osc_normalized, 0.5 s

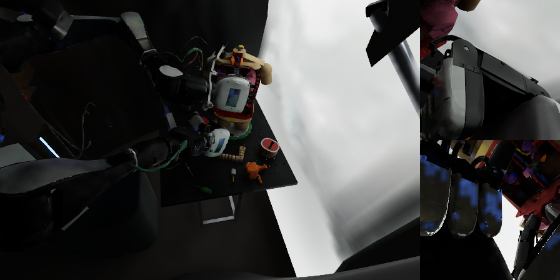R 445 -49 125, 30 91 28, -80 8 59, 51, tips 50 118 76, 54 43 81, 28 80 14, 41 79 -2, 54 79 -14. L 539 -42 208, 22 44 -87, 89 -46 0, 14, tips 39 -93 72, 38 -52 74, 23 -73 15, 37 -72 0, 52 -72 -12. Camera 352 -564 630, 14 64 -76, 97 -23 -2

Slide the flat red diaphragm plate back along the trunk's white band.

[0.000, 0.000, 0.000, 0.000, 0.000, 0.000, -0.21, 0.000, 0.000, 0.000, 0.000, 0.000, 0.000, 0.000, 0.000, 0.000, 0.000, 0.000, 0.000, 0.000, 0.000, 0.000, 0.007, 0.018, -0.006, 0.000, 0.000, 0.000, 1.00, 0.000, 0.000, 0.000, 0.000, 0.000, 0.000, 0.000, 0.000, 0.000, 0.000, 0.000, 0.000, 0.000, 0.000, 0.000]
